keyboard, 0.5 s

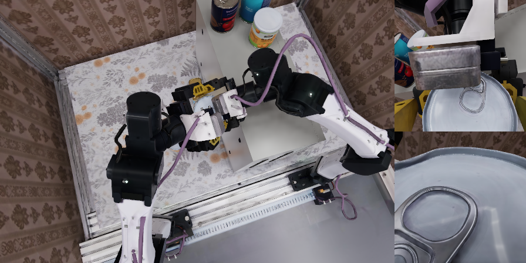R 22 602 206, -89 40 -19, -36 -39 85, 73. L 27 544 182, 74 42 52, 32 45 -83, 92. Camera 1006, 0 97 24, 100 0 0

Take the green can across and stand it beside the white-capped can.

R> d12 r5 w10 k2 e4 j1 x41 L> a63 f10 s21 i3 q1 l1
